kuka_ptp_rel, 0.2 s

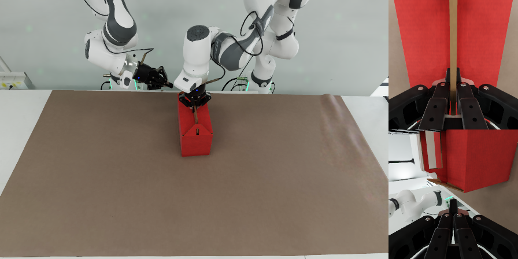R joints 17 -34 2 -158 68 119 -24, 306 -111 205, -7 83 -55, 4 -55 -83, 0. L joints -32 6 -18 -107 3 113 -53, 418 -8 174, 0 0 -100, 9 -100 0, 6. Camera 1059 -56 891, -60 5 -80, 3 100 4

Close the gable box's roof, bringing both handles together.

R: PTP_REL {A1 -0.38, A2 0.13, A3 0.13, A4 0.07, A5 -0.14, A6 -0.56, A7 -0.09}
L: GRIP(0.0)
